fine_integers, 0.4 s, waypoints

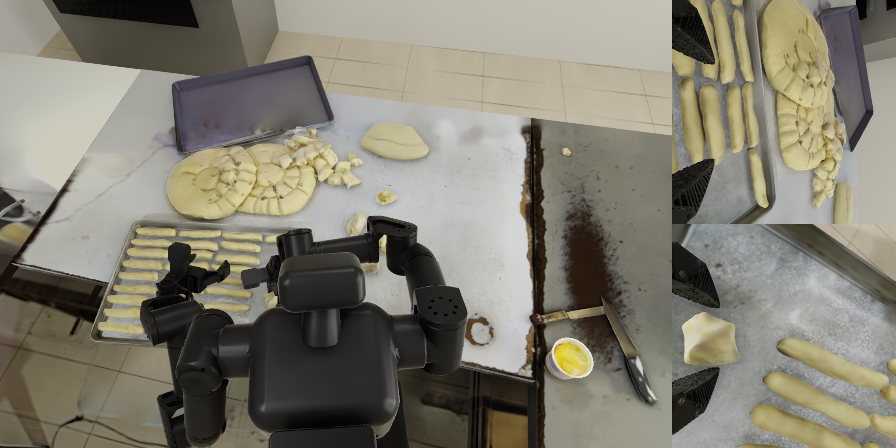R 266 173 35, -10 33 -94, 96 29 0, 66. L 374 337 169, 78 -21 -60, -27 -96 -1, 95. Camera -200 -35 1274, 51 -1 -86, -6 -100 -3
26576,17335,3505,-16899,-22859,-2951,6588,37393,33695,16874,26826,-3772,13530,9460

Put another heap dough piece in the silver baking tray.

27101,16273,8410,-16952,-22894,-2945,6730,37393,33696,16874,26826,-3771,13530,9460
